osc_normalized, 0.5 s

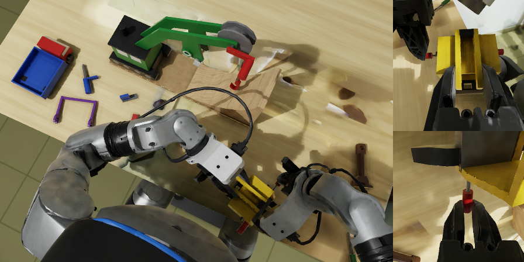R 217 -154 61, 9 23 -97, 27 93 25, 10. L 160 -73 111, -25 -86 -45, -96 28 1, 28. Camera 107 -5 712, 19 9 -98, 43 -90 0

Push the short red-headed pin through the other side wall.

[-0.079, 0.019, 0.000, 0.000, 0.000, 0.000, 1.00, -0.006, -0.001, -0.004, 0.007, 0.004, -0.001, 0.59]
